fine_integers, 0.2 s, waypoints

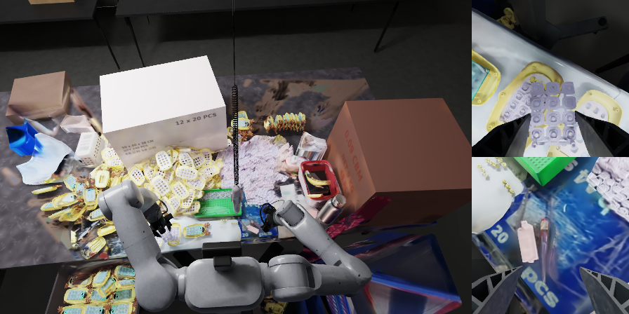R 318 -194 69, 18 34 -92, 75 -66 -9, 55. L 295 301 60, -23 -15 -96, -55 83 0, 43. Camera -126 -27 1407, 53 -3 -85, -5 -100 0
31850,-19391,6876,-26239,-11531,-4489,5526,29482,30110,6043,8316,-27474,1171,4260

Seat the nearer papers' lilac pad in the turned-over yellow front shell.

33220,-21539,6586,-26759,-11282,-4274,5624,29638,30569,5744,7501,-27691,1063,3586
